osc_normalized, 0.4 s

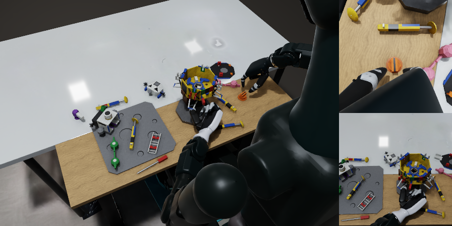R 448 -281 46, -6 42 -91, 98 21 3, 28, tips -29 56 214, -22 101 207, -28 67 143, -46 80 131, -69 89 130. L 457 -50 75, 97 -22 6, -20 -96 -20, 42, tips 5 60 219, 0 122 214, 16 73 153, 34 84 140, 58 94 142. Camera -140 383 901, 56 -28 -78, -45 -89 0

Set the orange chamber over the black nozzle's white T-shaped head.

[0.000, 0.000, 0.000, 0.000, 0.000, 0.000, 0.47, 0.000, 0.000, 0.000, 0.000, 0.000, 0.000, 0.000, 0.000, 0.000, 0.000, 0.000, 0.000, 0.000, 0.000, 0.000, 0.020, -0.003, 0.001, 0.004, -0.005, -0.001, 1.00, 0.000, 0.000, 0.000, 0.000, 0.000, 0.000, 0.000, 0.000, 0.000, 0.000, 0.000, 0.000, 0.000, 0.000, 0.000]
